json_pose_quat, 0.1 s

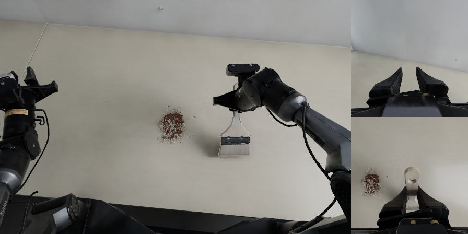R 346 -141 142, 31 1 -95, 11 -99 3, 23. L 304 429 279, 91 38 -16, 39 -92 1, 35. Camera -24 17 790, 43 3 -90, 9 -100 1
{"right": {"position": [0.346, -0.141, 0.142], "rotation": [0.006, 0.986, 0.055, 0.158], "gripper": 0.023}, "left": {"position": [0.304, 0.429, 0.279], "rotation": [0.124, -0.745, -0.155, -0.637], "gripper": 0.035}}

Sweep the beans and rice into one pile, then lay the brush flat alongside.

{"right": {"position": [0.344, -0.141, 0.119], "rotation": [-0.008, 0.989, 0.076, 0.130], "gripper": 0.000}, "left": {"gripper": 0.036}}
